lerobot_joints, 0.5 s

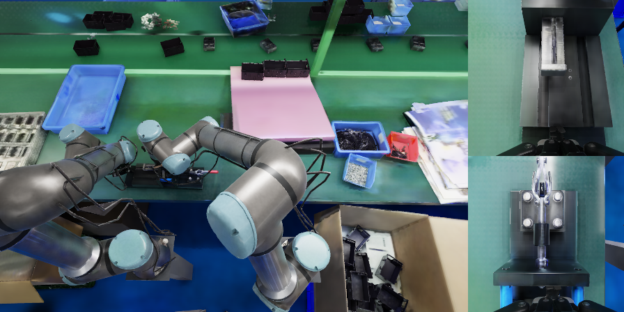R joints 135 -67 101 -124 -89 -45, 327 234 91, 0 2 -100, -100 1 0, 0. L joints 105 -84 133 -133 -109 -74, 355 421 47, -1 -34 -94, -100 1 0, 0. Camera -122 -46 1039, 49 1 -87, 1 -100 0
{"right_j1.pos": 134.7, "right_j2.pos": -67.3, "right_j3.pos": 100.5, "right_j4.pos": -124.0, "right_j5.pos": -89.5, "right_j6.pos": -44.7, "right_grip.pos": 0, "left_j1.pos": 104.8, "left_j2.pos": -84.0, "left_j3.pos": 132.7, "left_j4.pos": -133.4, "left_j5.pos": -108.9, "left_j6.pos": -73.8, "left_grip.pos": 0}

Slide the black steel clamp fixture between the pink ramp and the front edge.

{"right_j1.pos": 134.4, "right_j2.pos": -67.8, "right_j3.pos": 100.8, "right_j4.pos": -123.4, "right_j5.pos": -89.9, "right_j6.pos": -44.8, "right_grip.pos": 0, "left_j1.pos": 103.5, "left_j2.pos": -84.8, "left_j3.pos": 133.0, "left_j4.pos": -133.3, "left_j5.pos": -109.0, "left_j6.pos": -75.2, "left_grip.pos": 0}
